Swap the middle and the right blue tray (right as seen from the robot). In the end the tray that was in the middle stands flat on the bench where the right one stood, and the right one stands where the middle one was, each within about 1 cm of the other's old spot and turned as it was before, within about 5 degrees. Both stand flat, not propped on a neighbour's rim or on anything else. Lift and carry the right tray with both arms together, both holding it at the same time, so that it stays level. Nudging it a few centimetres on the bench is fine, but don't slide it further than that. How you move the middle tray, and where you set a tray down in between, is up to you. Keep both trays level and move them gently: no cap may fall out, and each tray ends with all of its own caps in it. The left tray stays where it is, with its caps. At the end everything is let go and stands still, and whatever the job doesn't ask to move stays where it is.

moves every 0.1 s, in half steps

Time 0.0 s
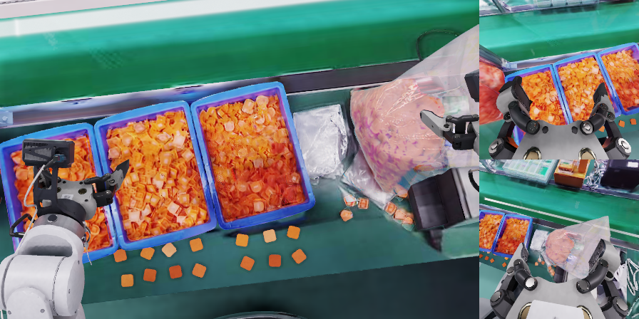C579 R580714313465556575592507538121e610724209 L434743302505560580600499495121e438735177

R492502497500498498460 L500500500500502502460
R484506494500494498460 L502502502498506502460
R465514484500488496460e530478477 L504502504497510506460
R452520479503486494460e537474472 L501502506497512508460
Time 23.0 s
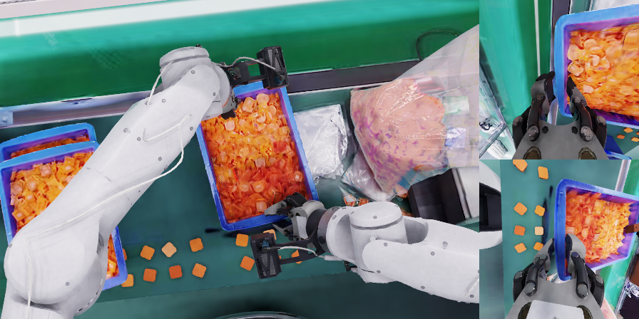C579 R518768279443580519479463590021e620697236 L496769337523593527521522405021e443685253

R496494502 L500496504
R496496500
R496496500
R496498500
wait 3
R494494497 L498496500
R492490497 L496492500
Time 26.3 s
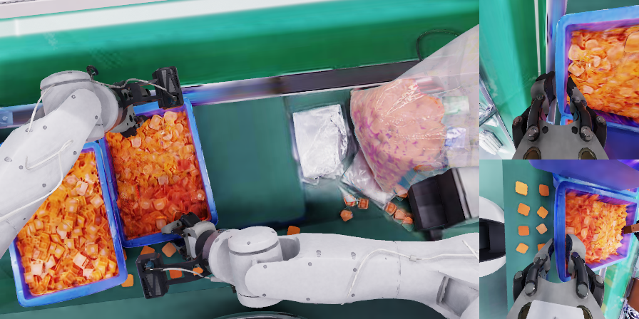C579 R472772272441578521482462591021e583717248 L452773330523593528521523405021e409683243

R499516492 L497514492e502492504
R501514494 L499510492e502492504
R500508496 L498504496
R502508498 L500504496
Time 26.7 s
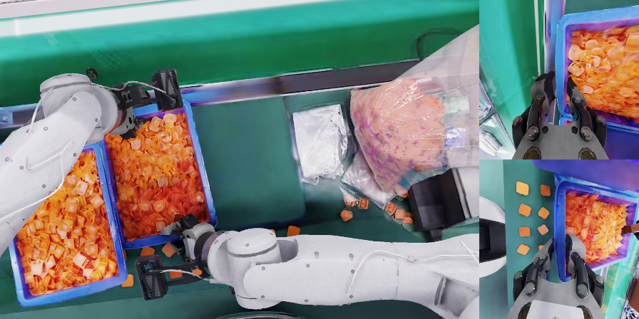C579 R472773271441578520482462591021e582717248 L452774330523593528520523405021e409682243

R502508498 L500504496
R502508498 L500504496
R502508498 L500504496
R502506498 L500502498
R502506498 L500502498
R502506498
R502506498
R502506500
R502504500
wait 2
R502502500500502500514 L498500500498502500515
R502500500500502500514 L498500500498502500515
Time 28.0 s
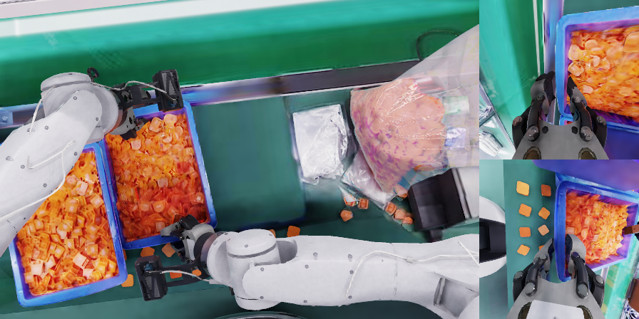C579 R472773271441578520482462591022e582717248 L452774329523593527520523405022e409682243

R502492500500500498513 L498494500500500500513
R504484498 L500486500
R504462498 L500464500
R506444497 L502446504
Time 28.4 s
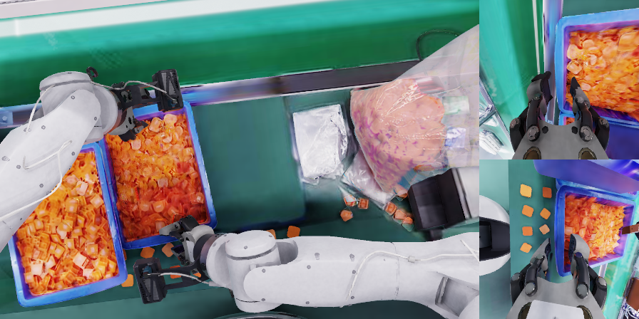C579 R472769270442579520481463591035e582716249 L452770329523594526520522404034e408680243

R506430499498500500500 L501434506
R504426498 L502430504
R500426498 L500428502
R497428492 L498426500
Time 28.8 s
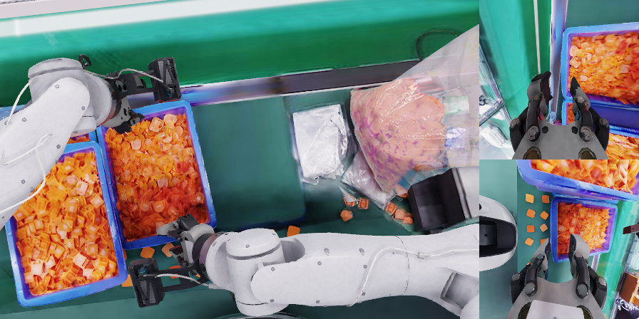C579 R473755269442579519481464591035e581713251 L452758329523594526520522405034e404675242

R480434482498500500500 L485432492
R466440476 L473436487
R449456469 L458454478
R439472466 L450466473502500498500
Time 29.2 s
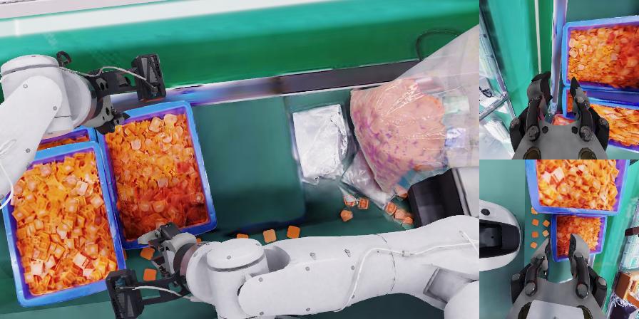C579 R465745264442579518481465592035e573712254 L447747325523594527520523405034e398670237

R435490463498498500500 L443484466
R435500463 L443492466
R437504463498500498500 L443498466
R438506461e431484505 L441502464
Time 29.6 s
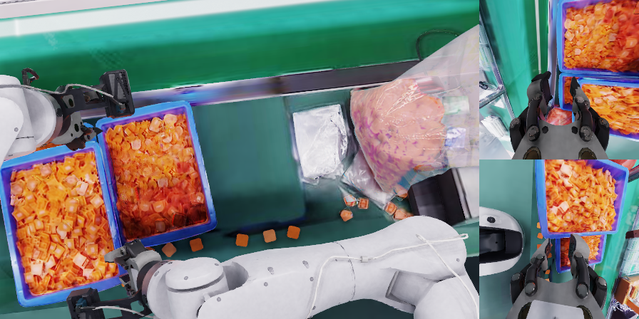C579 R454744258442580517480466592035e561712254 L437746320524593528520523405034e390668230

R436506461496500498500e431480505 L442504462500498500500
R437504465 L442504462
R441504468 L447504466
R451504469 L455504471e481486468
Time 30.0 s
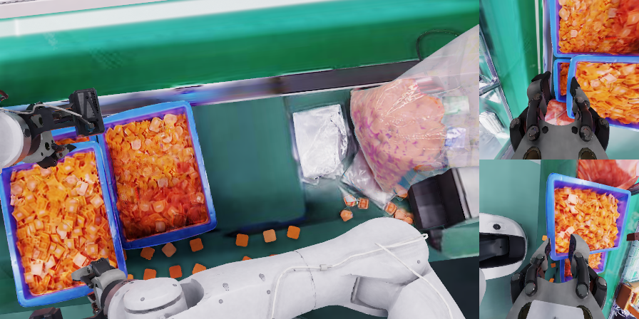C579 R441745250443580516480467592035e547709253 L425747312523593528521523405034e384667220

R460504474 L464504476e485486474
R470504481498498498500e468478503 L468500481
R477504486e475476508 L475498485
R482502494 L481500488
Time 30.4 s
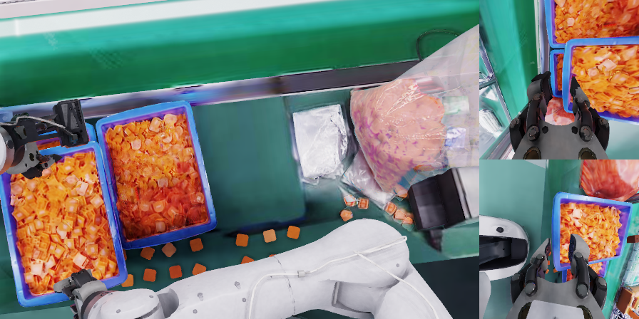C579 R434745247443581515479468592035e540707252 L420747308523593528521523405034e381666216

R485504492 L485500490
R488504495 L489500493498500498500
R492502495 L491500493
R492502495e491482507 L489502493
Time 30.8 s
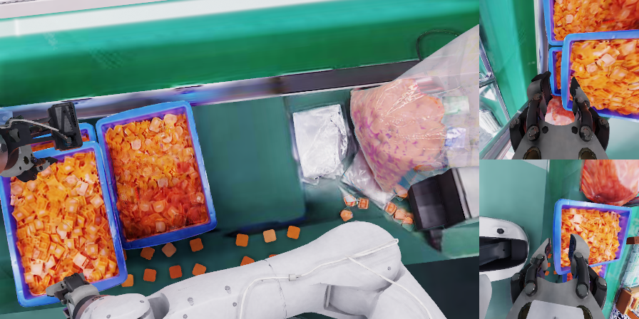C579 R432745245443581515479468592035e538706252 L418747307524593528521523405034e381666215

R492504495e489480509 L487502493e496484496
R492502499 L487502493e498482496
R494502499 L488498497
R498502498 L492496499
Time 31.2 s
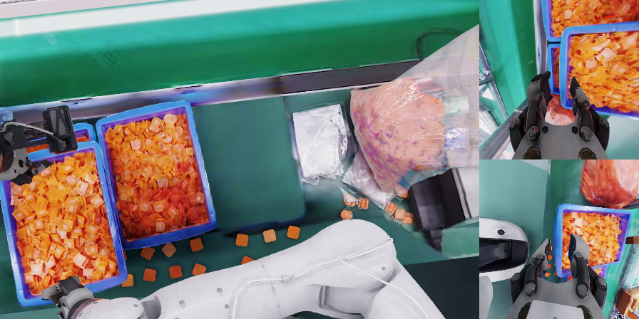C579 R430745244443581515479468592035e536703252 L416748306524593527522522405034e380664214

R500504500 L496498500
R502504502
R502504502
R502502502
R504502502
hold
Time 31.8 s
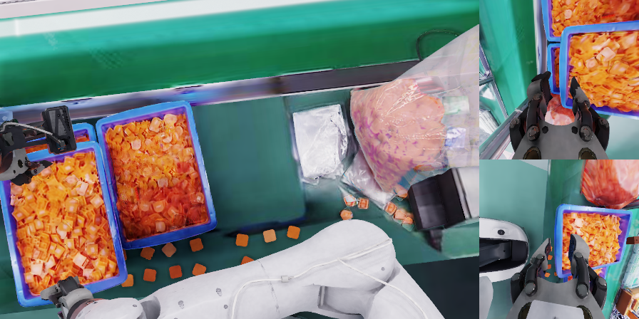C579 R430746244443581515479468592035e536703252 L416747306524593527521522405034e380664214

hold
hold
hold
R500512502 L500510500
R500522504 L500520498
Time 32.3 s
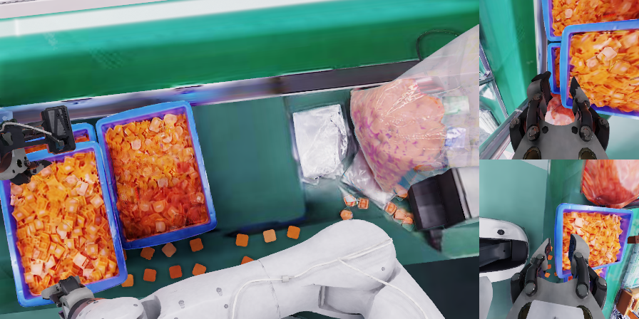C579 R430746244443581515479468592035e536704252 L416748306524593528521523405034e380664214

R502522504 L500520498
R502518504 L504518498
R500516504 L504516500
R500516504 L502516498
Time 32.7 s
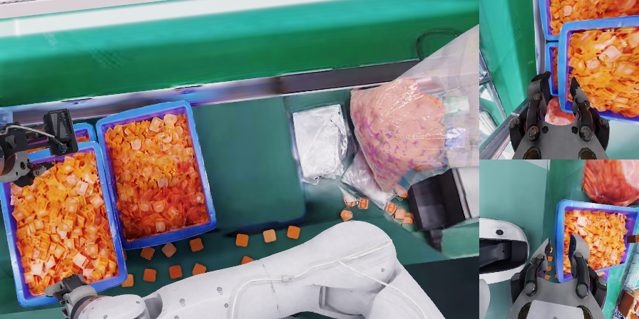C579 R430750245443581515479468592035e537705252 L415751306524593527521522405034e381665215

R500514504 L502514500
R498514504 L502514500e503492508
R498514504 L504514500e503490508
R500514502 L500512500
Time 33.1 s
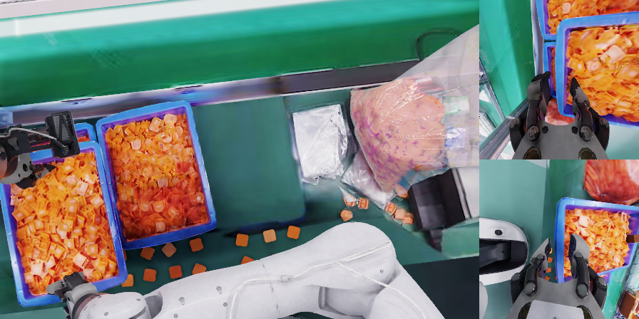C579 R430753246443581515479468592035e537705252 L416754306524593527521522405034e381664216

R500508500 L502506502
L502504500
hold
hold
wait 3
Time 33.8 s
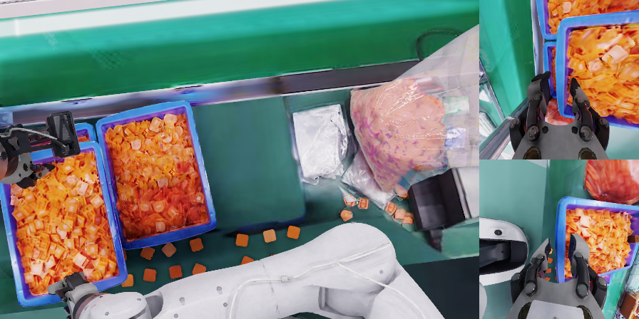C579 R430753246443581515479468592035e537706251 L415754306524593527522522405034e381664216

R500500500498500500465 L502500500500500500466
R500500500498500500465 L502500500500500500465
R500498500498500500477 L502500500500500500477
R500498500500500500480 L502498500500500500480
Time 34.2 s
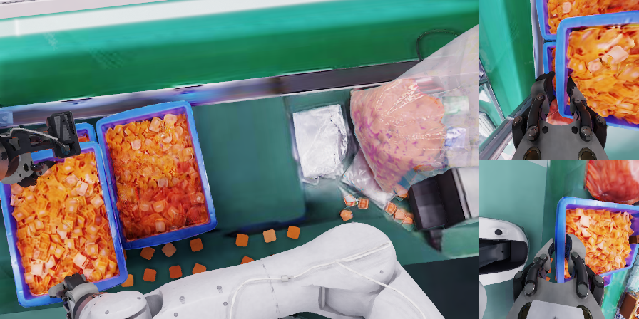C579 R430754246444581515479469592021e537706251 L416755306524593527521522405021e381664216

R500494500500500500480 L502494500500500500479
R500490500500500500480 L502490500500500500479
R498480500 L500480502
R498470502 L500472502e498478498
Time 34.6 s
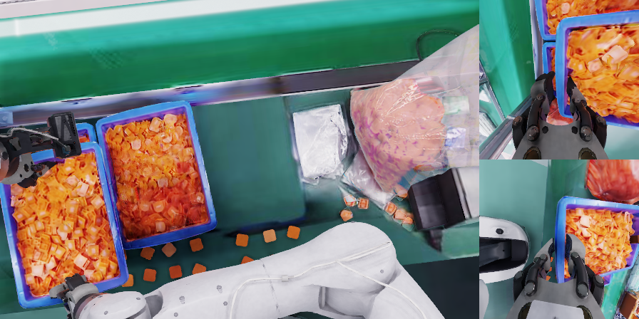C579 R431753246444582514478469593021e537705252 L416754305524593527521522405021e381664216

R496466502 L500468504e498476496
R496468504 L500470504
R496478502 L498480504
R496486502 L498490504
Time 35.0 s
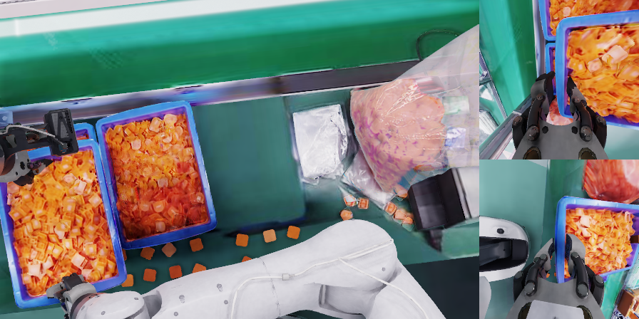C579 R431749246444582514478469593021e536704252 L416750305524593527521522405021e381661215

R496490502 L498494502
R496490502 L500494502
R496490502 L498494504
R496492502 L498494502
R496494500 L500496502
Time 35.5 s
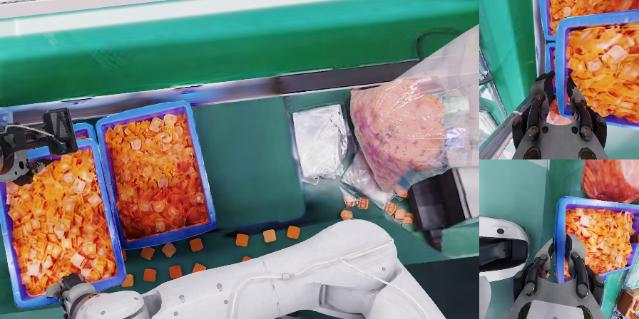C579 R431748246444582514478469593021e536704252 L416749306524593527521522405021e381660215

R496494500
R498496500
R498496500
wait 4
R504500502 L506500503
R510500505 L510500505
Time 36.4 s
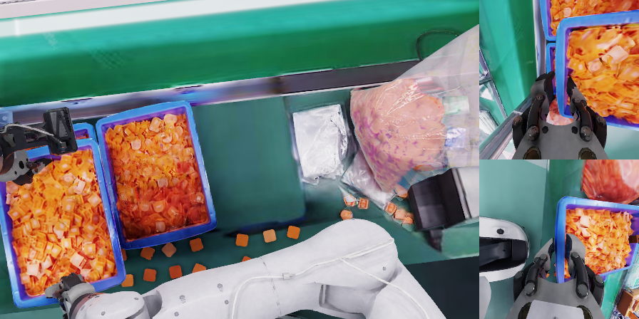C579 R431748246444581514479469593021e537704253 L416749306524593527522522405021e381660216

R525500511 L525500511
R539500514 L539500514
R554502522 L554500520
R564504525 L562500522
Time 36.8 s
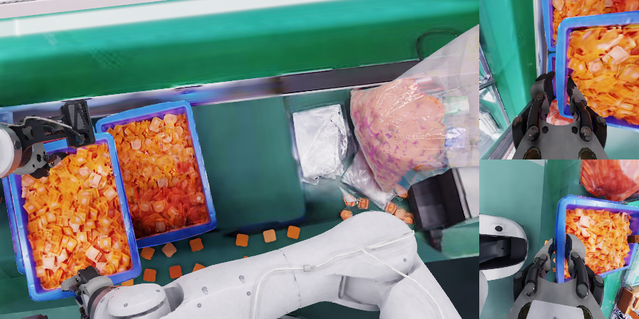C579 R437747248443581515479468592021e543704255 L422749308524593527522522405021e383660219

R572506527 L570500525
R576506528e576490526 L572502525
R576506528e578486522 L572502525
R575506530 L570500525
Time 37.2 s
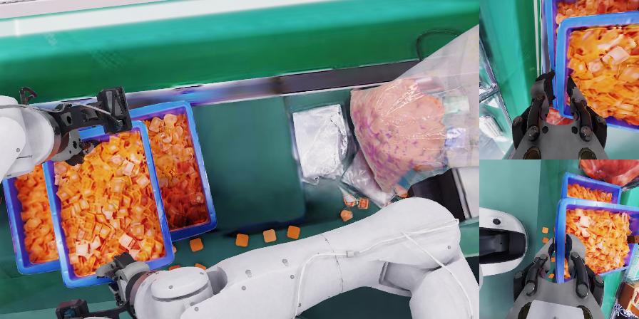C579 R450747253443581514479468593021e557703260 L436749313524593527522522405022e388660228

R576508528 L570502525
R576506528 L570502525500500500490
R575506530 L570500525
R575506530498500500490 L570500527
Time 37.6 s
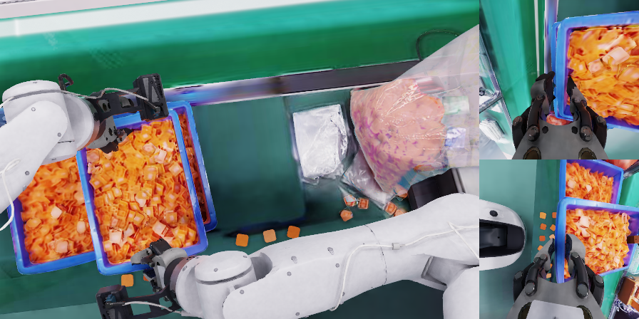C579 R465747259443581514478468592021e573702260 L451749319524593527522522405022e397661237

R577506530 L570500527
R577506530 L572500525e543520535
R577506530 L570500525e545522533
R578508528 L572502525
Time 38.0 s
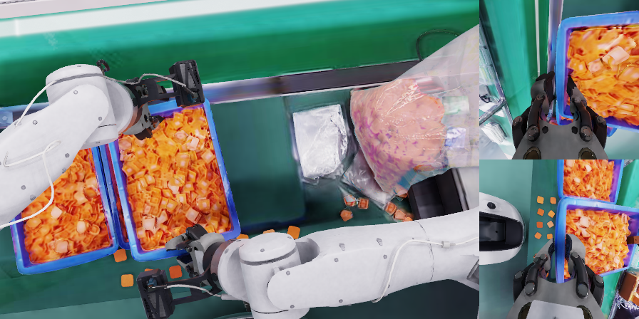C579 R479747264442580514478468592021e589699258 L464749324524593527522522405022e405664244

R578508528 L572502525500500500490
R577506530 L570500525
R577506530e574492463 L572500525
R579506530e571492459 L572500525
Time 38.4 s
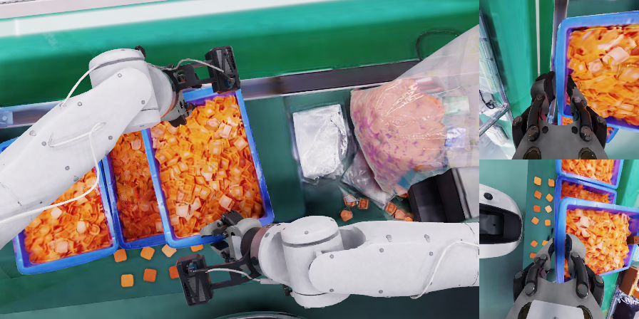C579 R493747270442581514477468592021e603696253 L478749329523593527523522405022e417666250

R578506528 L572502525
R578506528 L572502525e564524521
R576510528 L570504523e567528517
R578514528 L570508523
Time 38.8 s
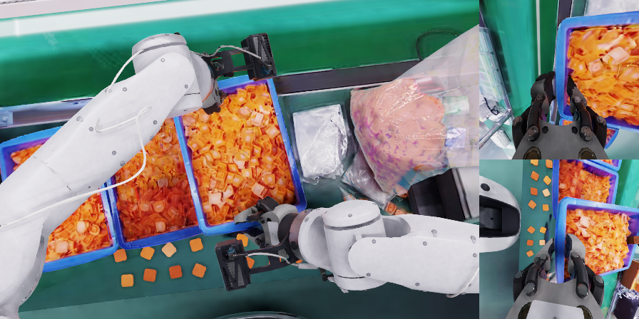C579 R504747274442580514477468592021e613693246 L489749334523593527523522405022e428669254

R566528525 L560522520
R556540522 L551534517
R539560512 L531556507
R528574505 L520568502
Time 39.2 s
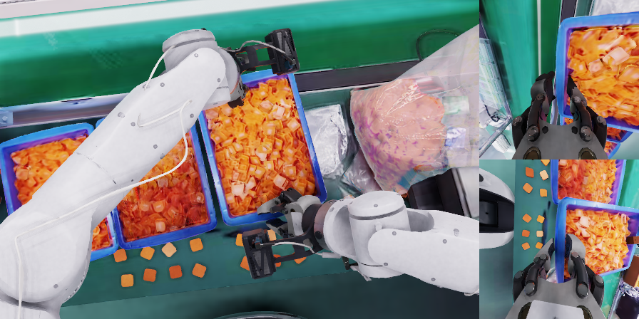C579 R514755278442580514477467592021e619692240 L499756338524593528523523405022e442674255

R514576499 L508572497
R508568499e493530489 L502564496
R506552499e493526491 L499548494
R506542497 L501538494
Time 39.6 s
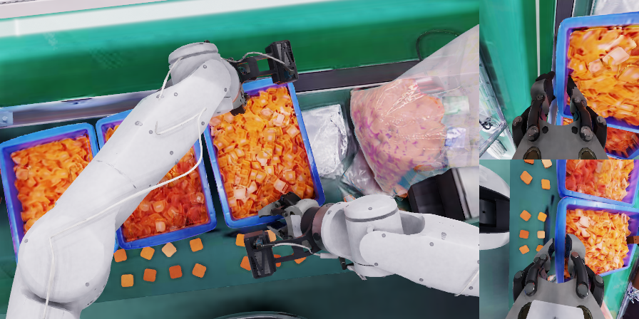C579 R515765278442580514477468592021e618696238 L500767338524593528523523405022e447680254

R506536499 L500532496
R506534499 L500528496
R506524499 L500518496
R500518498 L496512496
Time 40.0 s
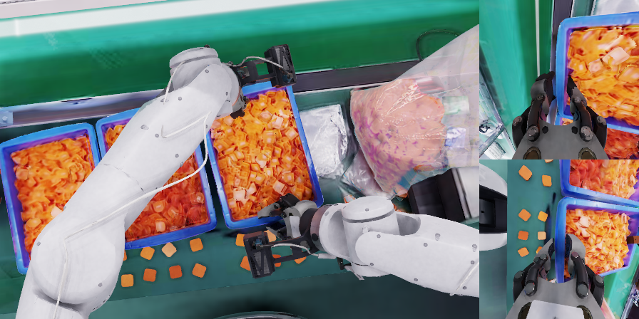C579 R514769278442580514478468592021e617698238 L499771338523593528523523405022e449682254

R496516500 L492510497
R496516498 L490510495
R496516498 L492510495
R498514498 L494508495
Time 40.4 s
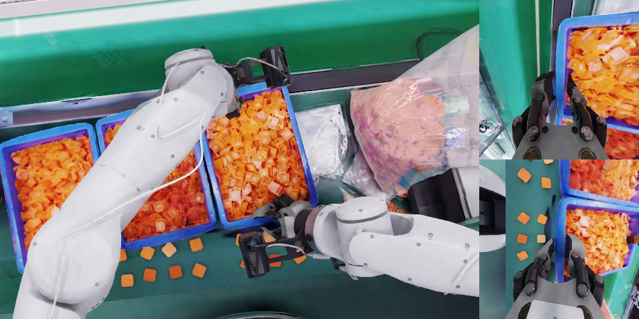C579 R512770278442580514478468592021e616699239 L497772338523593528523523405022e448683254

R500516498 L494510495
R502518500 L496512498
R504516498 L498510498
R506510499 L500506496
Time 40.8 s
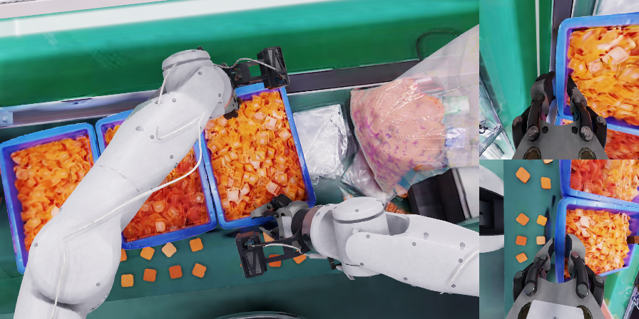C579 R512772278442581514478468592021e615700240 L497773338524593528523523405022e448683253

R506508499 L500504496
R506508499 L500504496
R506508499 L500504496
R506508499 L500504496
R506508499 L500504496
R504506498
R504506498
R504504498
R504502500
R504502500
R502502500
R502502500
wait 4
R502502500500498500515 L500500500500498500514
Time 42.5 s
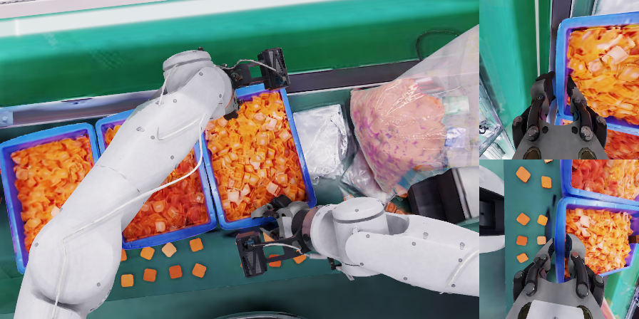C579 R512772278443581514478469593021e615700240 L497774338523593528523523405022e448684253

R502502500500498500515 L500500500500498500514
R502494498500500500513 L500494500500500500513
R499486494 L498484504
R497466490 L498466502
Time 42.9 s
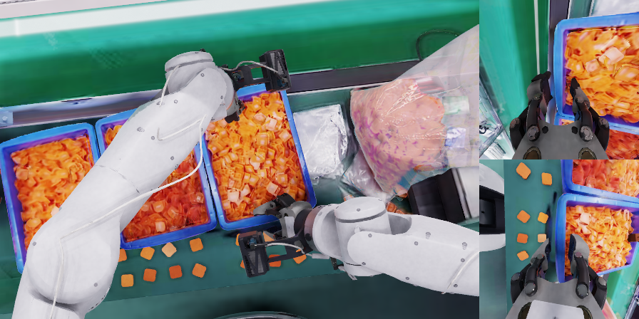C579 R513771278444582514478470593034e616699239 L497773337523594527522522405034e447683254

R495450489 L497450506
R495438487 L497438510
R497434486 L499434508
R495442487 L499440508
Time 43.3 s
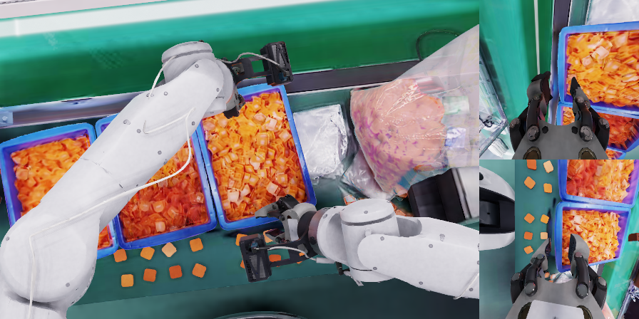C579 R514761276444582514479470593034e618696239 L497763337523594527522522405035e442677255

R495450489 L497448510
R497462490 L497460508
R497468492 L497466508
R497482494 L497478506
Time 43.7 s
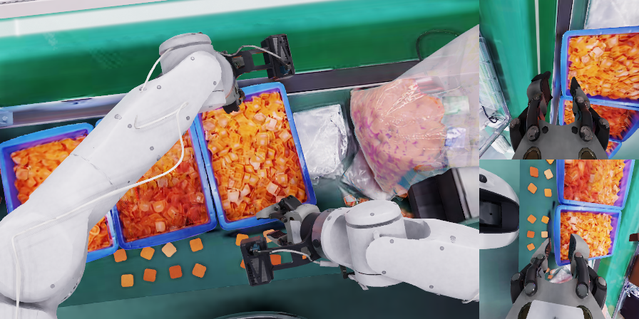C579 R514755275444581514479469593034e619694239 L497757337523593527522522405035e440674255

R494490495 L497488508
R494494495 L497494506
R494494495 L497494506
R496496498 L497494506
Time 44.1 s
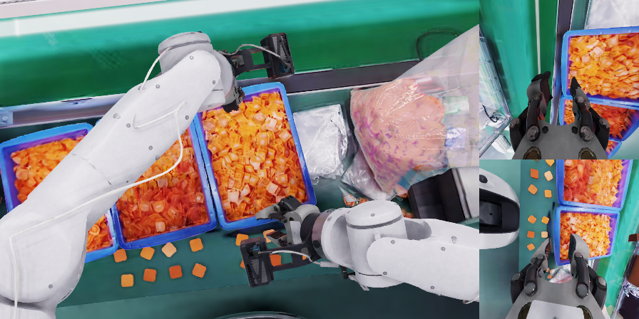C579 R514754275443581514478469593034e619693239 L497756337523593527522522405035e439674255

R496498498 L497494506
L498494504
L498496504
hold
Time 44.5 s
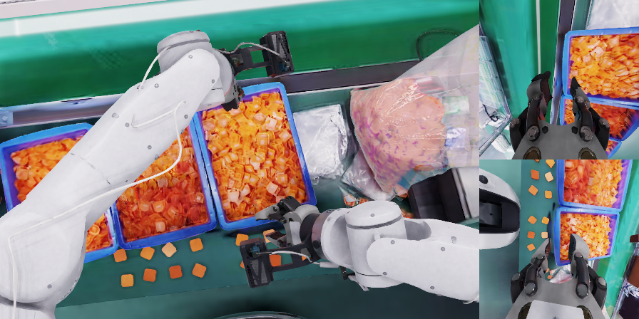C579 R513754274443581514478469593034e619693239 L497755338523593528523522405035e439674255

hold
hold
hold
hold
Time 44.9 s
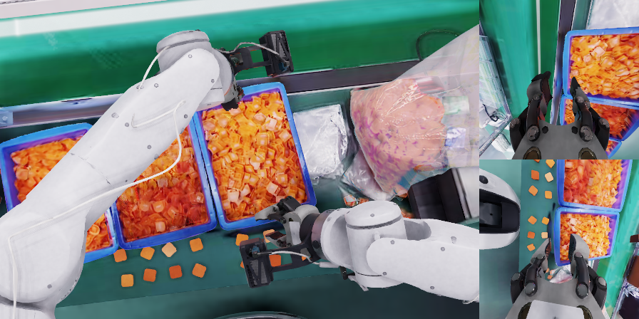C579 R513754274443581513478469593034e619693239 L497755338523593528523523405035e439674255

hold
hold
hold
hold
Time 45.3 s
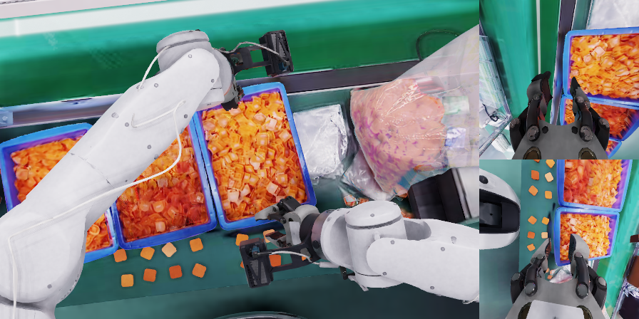C579 R513754274443581513478469593034e619693239 L497755338523593528523523405035e439674255

hold
hold
hold
hold
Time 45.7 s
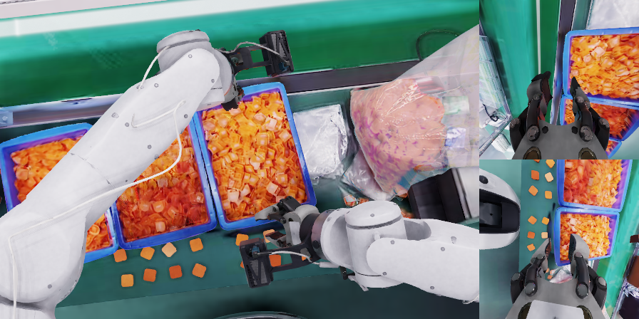C579 R513754274443581513478469593034e619693239 L497755338523593528523523405035e439674255

done
